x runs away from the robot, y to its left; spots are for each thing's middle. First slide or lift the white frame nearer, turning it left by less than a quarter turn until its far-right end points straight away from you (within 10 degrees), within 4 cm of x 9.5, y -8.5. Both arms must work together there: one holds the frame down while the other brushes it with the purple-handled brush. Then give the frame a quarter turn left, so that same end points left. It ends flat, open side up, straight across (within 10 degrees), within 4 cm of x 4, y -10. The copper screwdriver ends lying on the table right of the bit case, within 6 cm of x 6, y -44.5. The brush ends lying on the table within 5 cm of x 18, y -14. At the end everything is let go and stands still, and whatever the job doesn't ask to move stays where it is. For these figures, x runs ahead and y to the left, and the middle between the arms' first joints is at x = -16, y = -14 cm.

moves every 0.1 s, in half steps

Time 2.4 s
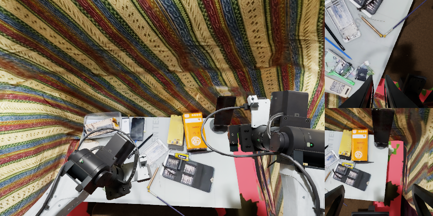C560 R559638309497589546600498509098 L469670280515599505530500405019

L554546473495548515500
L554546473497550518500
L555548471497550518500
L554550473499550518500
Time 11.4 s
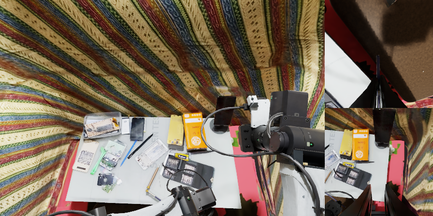C560 R558639309496589546600499509021 L509707261497600500446498416005

L464400531500482494496
L461424526499484496496
L448444526499474496496
L439462528497466495496
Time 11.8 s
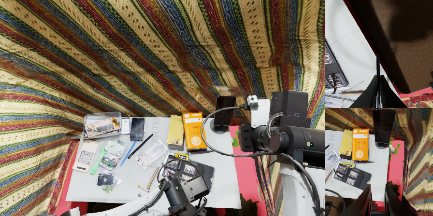C560 R558639309496589546600499509021 L503697266499600501455500411005

L447474522497470495496
L440476526497466495496
L440478526498462493496
L451480518498470493496
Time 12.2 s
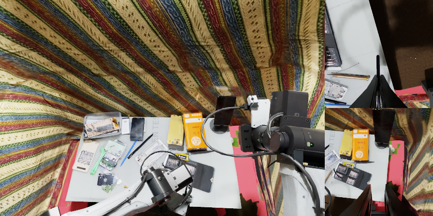C560 R558639309497589546600499509021 L493695271499600500472499404005

R490508499500502500500 L446478527498464491496
R478514496498504501500 L443478529498462491496
R481516494 L454482522498468491496
R464530489494510498500 L448480528500464492496
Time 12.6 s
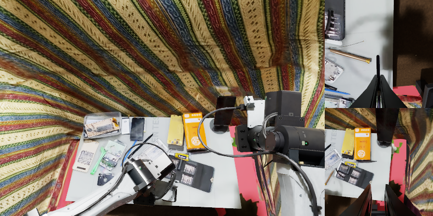C560 R556640309496590544600501508021 L483694276501600499491500400005

R451540483492516498500 L444478527501462490496
R457534485495516496500 L452482519500470492496
R458536485497522497500 L454482522502470492496
R458540487497526497500 L461482519500472492496
